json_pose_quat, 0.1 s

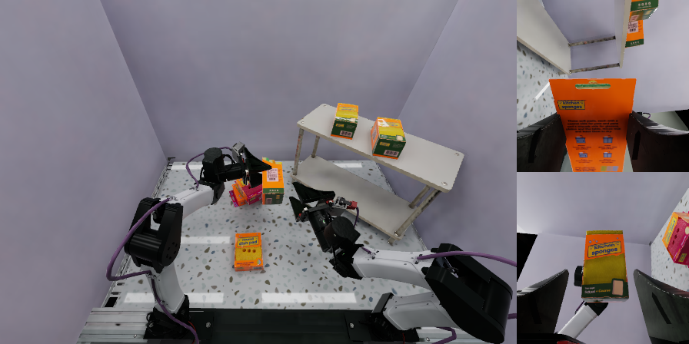R 320 -59 258, 95 27 16, 15 4 -99, 87. L 399 27 270, 29 -96 -1, -14 -5 99, 65. Camera -120 45 809, 70 2 -72, 1 -100 -2
{"right": {"position": [0.320, -0.059, 0.258], "rotation": [0.608, -0.518, 0.390, -0.458], "gripper": 0.087}, "left": {"position": [0.399, 0.027, 0.270], "rotation": [0.688, 0.708, 0.050, 0.154], "gripper": 0.065}}

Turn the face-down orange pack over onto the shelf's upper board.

{"right": {"position": [0.320, -0.060, 0.256], "rotation": [0.603, -0.518, 0.393, -0.462], "gripper": 0.086}, "left": {"gripper": 0.060}}
